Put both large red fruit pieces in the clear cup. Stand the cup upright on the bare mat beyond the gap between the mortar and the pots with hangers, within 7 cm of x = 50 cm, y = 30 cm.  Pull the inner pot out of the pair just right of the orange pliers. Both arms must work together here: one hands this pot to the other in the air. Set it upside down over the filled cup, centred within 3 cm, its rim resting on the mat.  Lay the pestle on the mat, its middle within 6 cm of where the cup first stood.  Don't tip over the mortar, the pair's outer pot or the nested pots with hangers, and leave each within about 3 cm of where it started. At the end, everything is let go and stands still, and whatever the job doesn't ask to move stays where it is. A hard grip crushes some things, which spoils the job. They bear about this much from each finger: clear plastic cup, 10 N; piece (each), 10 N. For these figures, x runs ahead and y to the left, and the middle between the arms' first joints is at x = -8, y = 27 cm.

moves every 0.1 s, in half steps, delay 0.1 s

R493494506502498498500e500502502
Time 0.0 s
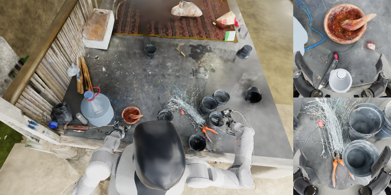C562 R651787365465556575591501541127e635738250 L458812354521560577596500474126e414758235

R474478520502492491500e497508505
R452450541506486480500e494516511
R433414561514482470500e492522518
R427376569522482460500e489526523
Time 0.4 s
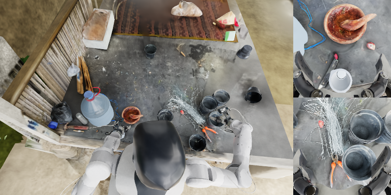C562 R645782370466558574588492547127e634740251 L458812354521560577596500474126e414758235

R429344568529486453500e488528529
R438314562534494448500e488526537
R450292545538502447500e487524544
R462280524542508450500e485520546
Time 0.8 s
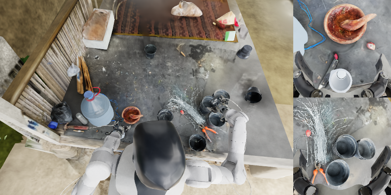C562 R633752381482555582575454547127e632745257 L458812354521560577596500474126e414758235

R474286502544514456500e487516544
R480310484541518465500e488512539
R486350474533516474500e490508531
R490408480521510485500e494504520
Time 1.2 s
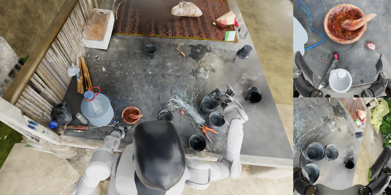C562 R629715381505533594561424524127e629748265 L458812354521560577596500474126e414758235

R496460491509504494500e498500509
R498490498
hold
hold
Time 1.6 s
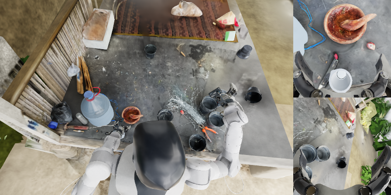C562 R628706379509526596558420516127e628749267 L458812354521560577596500474126e414758235

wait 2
R493528495502510508500
R486556491501522516500
R475574489500524520492
R475574489502522520493
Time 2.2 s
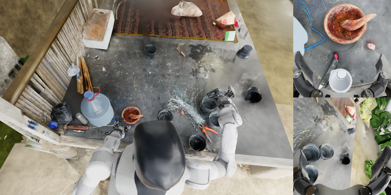C562 R627713378517526595565424509126e625754266 L458812354521560577596500474126e414758235

R476574491502522520491
R476576491500524520495
R473574489500524520493
R473574489502522520500e466534483
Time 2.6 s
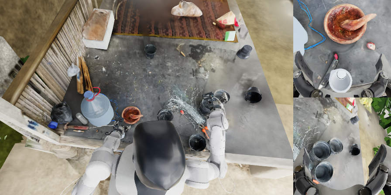C562 R624727376531528591575435494116e616764264 L458812354521560577596500474126e414758235

R474574491502522520494e468530482
R476576491500524518500
R474576491500524520493
R472576492500524520495
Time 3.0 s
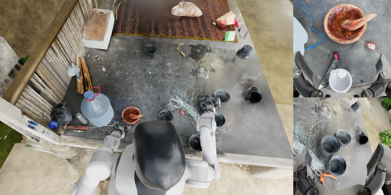C562 R621740374543531585581446479109e609771262 L458812354521560577596500474126e414758235

R474576493500524520493
R475576497500522520495
R477576499500524520493
R478576501500524520500
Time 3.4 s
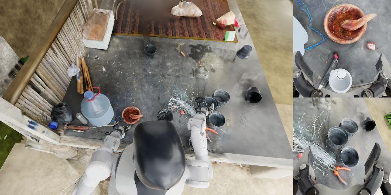C562 R617754373553537576583458463101e599777262 L458812354521560577596500474126e414758235

R476576503501524522494e420530509
R478574505503526522500e411528513
R475576509494512520493
R478574511487496515495
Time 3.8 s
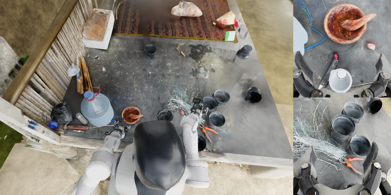C562 R613769373559544567581470449094e586781263 L458812354521560577596500474126e414758235

R484570510484492514493
R486572509484494514495e470506502
R484572514484494514493e465506508
R483574516485494516500
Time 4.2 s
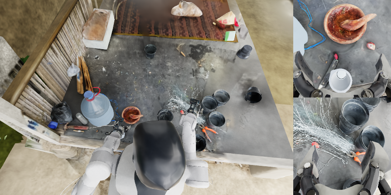C562 R610782375552555565585472455086e582782264 L458812354521560577596500474126e414758235

R486570519487494515494
R486570521487492515500
R492542512491496508500
R492542512490496508495
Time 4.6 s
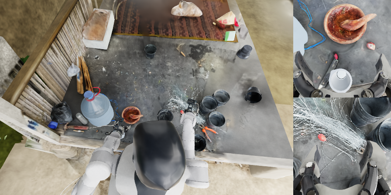C562 R606796379542567562590478463079e579782266 L458812354521560577596500474126e414758235

R486556519488494513495e483498526
R493542514491496508500e481498518
R493542514491496508495 L492510481506502499492
R488556521488494513500 L486520464511502496492
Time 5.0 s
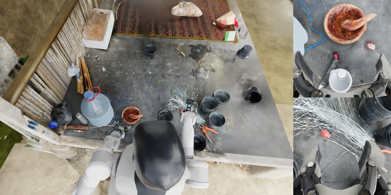C562 R603806382535574558593482468074e577782270 L459812354521559578596500473125e414758234

R491544514490496510500 L484526465504502499495
R491542516490498508495 L484526465504502499491
R486556521488494511500 L484522463510504498492
R489542515491496508500 L485524466504502499495
